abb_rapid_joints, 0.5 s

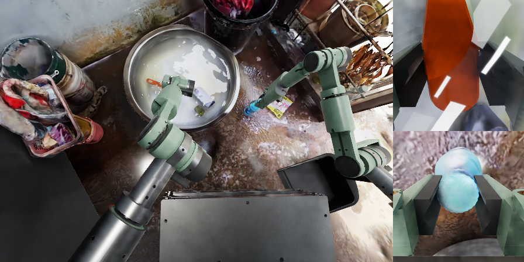R joints 154 -100 -71 -38 -11 97 131, 583 -163 158, 0 1 -100, -87 49 0, 27. L joints 3 110 -76 45 -33 21 -79, 676 243 47, 33 -5 -94, 87 -38 32, 37. Camera 312 200 896, 17 -8 -98, 0 -100 8
T_ROB_R: MoveAbsJ [153.8,-99.8,-70.5,-37.6,-11.0,96.7,131.3], vmax, fine, tool0;
T_ROB_R: g_MoveTo 26.5;
T_ROB_L: MoveAbsJ [3.0,110.2,-75.9,44.9,-32.5,21.5,-78.5], vmax, fine, tool0;
T_ROB_L: g_MoveTo 37.2;

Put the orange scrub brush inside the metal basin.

T_ROB_R: MoveAbsJ [153.5,-99.7,-70.4,-37.6,-11.0,96.7,131.5], vmax, fine, tool0;
T_ROB_R: g_MoveTo 0.0;
T_ROB_L: MoveAbsJ [5.8,111.0,-73.0,42.1,-35.9,21.8,-75.0], vmax, fine, tool0;
T_ROB_L: g_MoveTo 0.0;
